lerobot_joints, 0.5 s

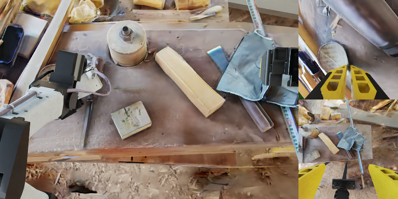R joints -12 76 97 -85 -6 -10, 270 -268 318, 46 2 -89, 1 -100 -1, 94. L joints -9 93 40 -16 -18 50, 316 235 19, 38 26 -88, -73 -50 -47, 6. Camera -32 -10 927, 35 2 -94, 5 -100 0
{"right_j1.pos": -11.5, "right_j2.pos": 76.5, "right_j3.pos": 97.4, "right_j4.pos": -84.6, "right_j5.pos": -5.9, "right_j6.pos": -10.3, "right_grip.pos": 100, "left_j1.pos": -9.2, "left_j2.pos": 93.0, "left_j3.pos": 39.9, "left_j4.pos": -16.2, "left_j5.pos": -18.2, "left_j6.pos": 49.7, "left_grip.pos": 6}

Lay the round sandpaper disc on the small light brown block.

{"right_j1.pos": -11.5, "right_j2.pos": 76.5, "right_j3.pos": 97.4, "right_j4.pos": -84.6, "right_j5.pos": -5.9, "right_j6.pos": -10.3, "right_grip.pos": 100, "left_j1.pos": -9.4, "left_j2.pos": 85.6, "left_j3.pos": 46.5, "left_j4.pos": -30.9, "left_j5.pos": -18.3, "left_j6.pos": 49.6, "left_grip.pos": 0}
